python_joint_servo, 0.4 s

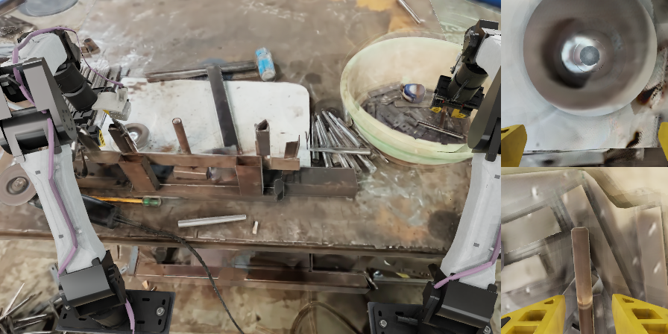R joints -15 141 122 -57 2 6, 515 -434 45, 23 -10 -97, -37 -93 0, 33. L joints 21 134 116 -76 10 112, 417 419 60, -2 -19 -98, -100 1 2, 94. Camera -146 2 712, 57 6 -82, 6 -100 -3
right.servo_j([-0.261, 2.459, 2.134, -0.995, 0.032, 0.112])
right.gripper.move(0.033)
left.servo_j([0.363, 2.347, 2.022, -1.331, 0.169, 1.948])
left.gripper.move(0.094)

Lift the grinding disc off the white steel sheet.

right.servo_j([-0.261, 2.459, 2.134, -0.993, 0.032, 0.112])
right.gripper.move(0.034)
left.servo_j([0.347, 2.326, 1.907, -1.211, 0.178, 1.922])
